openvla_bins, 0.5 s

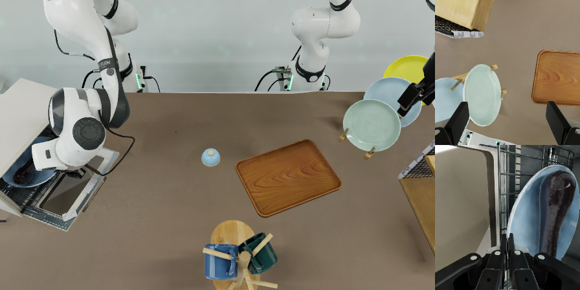R -478 74 935, -58 30 76, -74 -58 -33, 4. L 505 -94 802, -1 58 81, -90 35 -26, 86. Camera 901, 2 -59 -81

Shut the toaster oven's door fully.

128 127 129 129 128 128 78 128 128 128 128 128 128 249
